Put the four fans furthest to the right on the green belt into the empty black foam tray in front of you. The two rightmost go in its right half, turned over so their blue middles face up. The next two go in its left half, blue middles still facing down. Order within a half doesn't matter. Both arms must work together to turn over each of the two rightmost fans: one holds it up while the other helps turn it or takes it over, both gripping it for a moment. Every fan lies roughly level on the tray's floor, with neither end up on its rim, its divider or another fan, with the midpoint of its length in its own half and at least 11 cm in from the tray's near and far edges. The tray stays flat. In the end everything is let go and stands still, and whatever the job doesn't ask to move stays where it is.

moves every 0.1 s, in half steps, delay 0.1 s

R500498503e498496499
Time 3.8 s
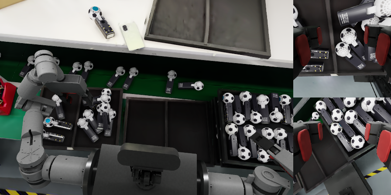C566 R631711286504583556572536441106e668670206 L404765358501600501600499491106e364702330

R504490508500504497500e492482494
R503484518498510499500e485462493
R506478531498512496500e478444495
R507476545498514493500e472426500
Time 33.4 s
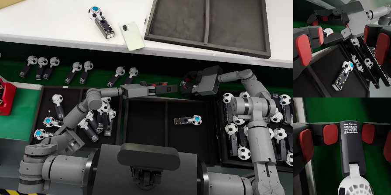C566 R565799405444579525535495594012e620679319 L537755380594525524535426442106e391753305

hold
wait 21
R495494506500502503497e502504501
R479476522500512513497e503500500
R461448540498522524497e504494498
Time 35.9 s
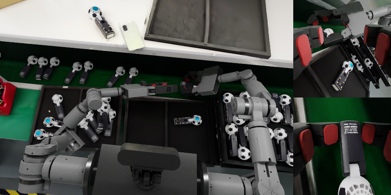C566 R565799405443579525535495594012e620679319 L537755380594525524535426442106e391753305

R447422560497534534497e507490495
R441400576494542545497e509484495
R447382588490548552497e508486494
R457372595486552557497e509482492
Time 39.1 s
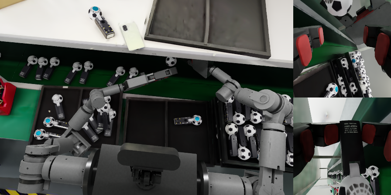C566 R545736448441522577524597490013e626666313 L536743403590506543521407470106e400756300

L448490608464466456500e558510465
L478500542484486482500e524504484
L496500507
hold
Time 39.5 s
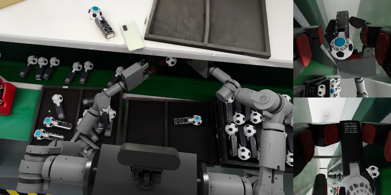C566 R545736448441522577524597490013e626666313 L527740422579496561500400493106e411759293

hold
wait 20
L503504503e499498504
L511510512e508492512
L520516522500504500500e522484524
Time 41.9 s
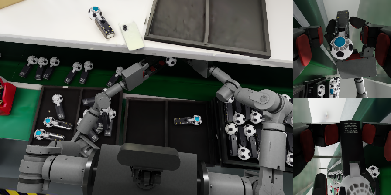C566 R545736448441522577524597490013e626666313 L528741422580496561500400494105e412758294

L529512527e530478533
L537500528501506496500e533474535
L540492523501506493500e534470537
L538482517499506492500e531472531
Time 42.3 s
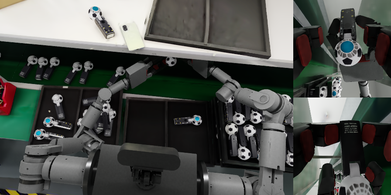C566 R545736448441522577524597490013e626666313 L535744428582495558499400493106e417754300

L531478513501504493500e526476525
L520484507502502494500e517484514
L509492502e506494505
hold
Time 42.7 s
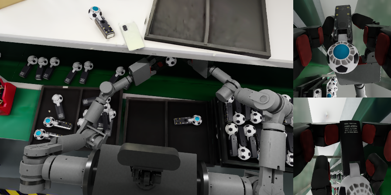C566 R545736448441522577524597490013e626666313 L540740430583491556494400493106e422750304

hold
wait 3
L500500500500500500460
L499500502500500500460
L500500500500500500460
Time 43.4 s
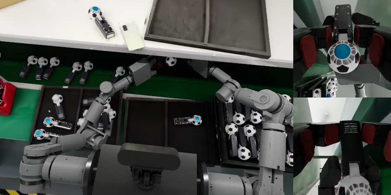C566 R545736448441522577523597490013e626666313 L540740430583491556494400493056e422750305

L500500500500500500460
L500500500500500500462
L500500500500500500478
L500500500500500500480
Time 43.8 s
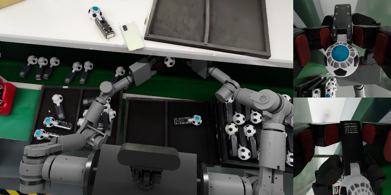C566 R543737447440523577523597490013e626666313 L540740430583491556494400493030e422750305

L500500500500500500480
L500500500500500500480
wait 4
R500500500500500500540
R500500500500500500540
R502500501500500500540
R500502500500500500540 L500500500498500499481
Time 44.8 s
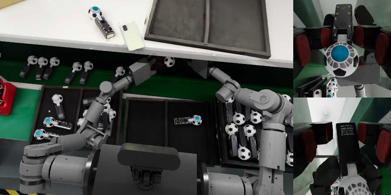C566 R545737447440523577524597490051e626666313 L540740430582491556495400492029e422750305

R498500499500500503540 L501500498500500500482
R498500499500500500526 L500500500500500500482
R498500499500500500515
R500502500500500500505
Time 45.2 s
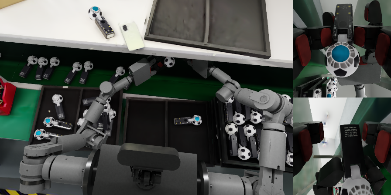C566 R545736448440522577523597490104e626666313 L540741430583491556494400493028e422750304

hold
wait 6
R541508513504506498500e517514499
R619528535509514495500e548544493
R641536537508516494500e554550488
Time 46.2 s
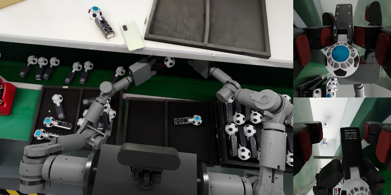C566 R550736450442520579523597492106e628668313 L540741430583491556494400493028e422750304

R581526518504510495500e529528493
R519508503
hold
hold
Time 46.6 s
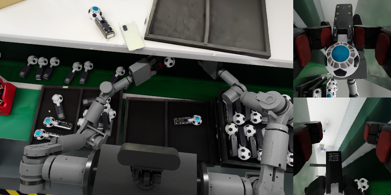C566 R566742454448520583526596493106e634673312 L540741430583491556494400493028e422750305

hold
L516500484503504505490e499500502
L556498440514516514490e500498503
L603502377529530527490e506496505
L635516318544544537490e508496506
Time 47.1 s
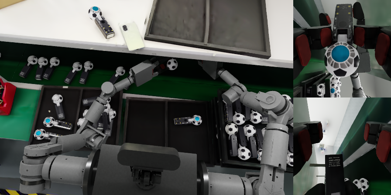C566 R566742454448520583526596493106e634673312 L548741421587494549501401486027e422750305

L645538269556554545490e511492509
L632568237566562552490e514492509
L601598224573566553490e518490510
L559624234577566554490e519492505
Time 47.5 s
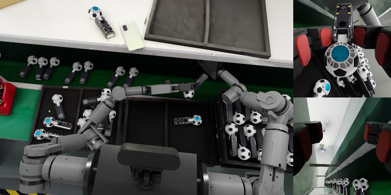C566 R566742454448520583526596493106e634673312 L576751371599513510517420442027e424748307

L518638261580566551490e519492505
L481638301576562546490e520492504
L457630349572556542490e517492501
L447610393564548536490e517492501
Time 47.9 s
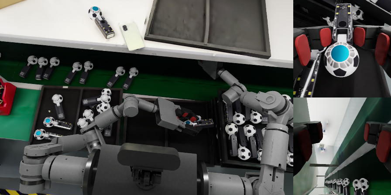C566 R566742454448520583526596493106e634673312 L579775328588546485503463407027e428747308

L447586429553540527490e516494500
L458558460539528519490e511496499
L474532481524516512490e508496499
L491510495510506503490e503498500
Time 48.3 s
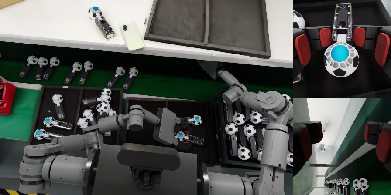C566 R566742454448520583526596493106e634673312 L568794310570570484477501403027e431746308

hold
hold
hold
hold
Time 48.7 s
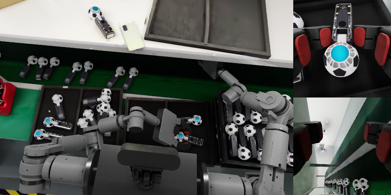C566 R566742454448520583526596493106e634673312 L568794310569570485476503403027e431745308

L500500500500500500540
L500500500500500500540
L500502500500500500540
L500500500500500500540
L500500500500500500540
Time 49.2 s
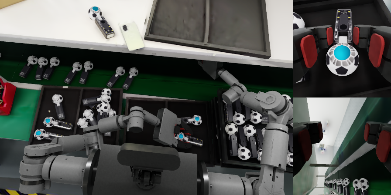C566 R566742454448520583526596493106e634673312 L568794310570570485476504403072e431745308

L500502500500500500518
L500500500500500500511
L500500500500500500507
hold
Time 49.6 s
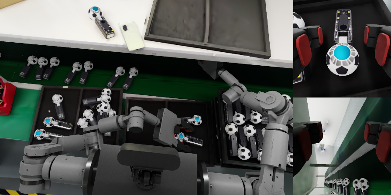C566 R566742454448520583526596493106e634673312 L568794310570570486476504403106e431745308

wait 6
L492460519497496497500e490488521
L471370556489486488500e461462562
L454296574487482481500e439440588
L455326551492488485500e450444573
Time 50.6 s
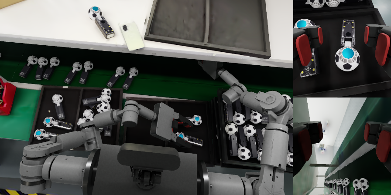C566 R566742454448520583526596493106e634673312 L564777317574565486482500402106e427741314

L476422519497496495500e476472532
L492488504
hold
hold
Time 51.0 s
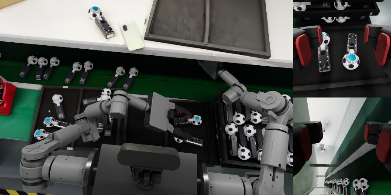C566 R566742454448520583526596493106e634673312 L560760322578562488485499401106e421735323

hold
L472526558502488507500e483500504
L386584702507458526500e446492520
L401570670505466522500e455492517
L316580747509446533500e431480526
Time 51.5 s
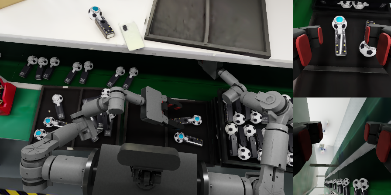C566 R566742454448520583526596493106e634673312 L551768338573568498498499400106e417734324

L358554681506460524500e448484519
L237556767510432535500e418474523
L312530677508454522500e443480515
L198516729510430532500e423470517
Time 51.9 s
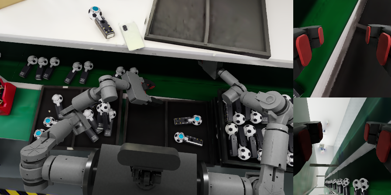C566 R566742454448520583526596493106e634673312 L510782387551581527536508407106e403730329

L296502640506454521500e451476511
L245484641508446522500e440470510
L283476605506454515500e448474506
L365484561504472511500e471484504
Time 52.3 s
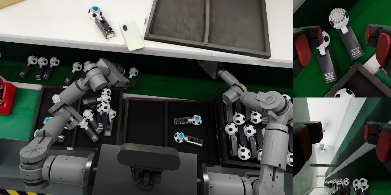C566 R566742454448520583526596493106e634673312 L460782420523586546566521428106e392725331

L480494512
hold
hold
hold
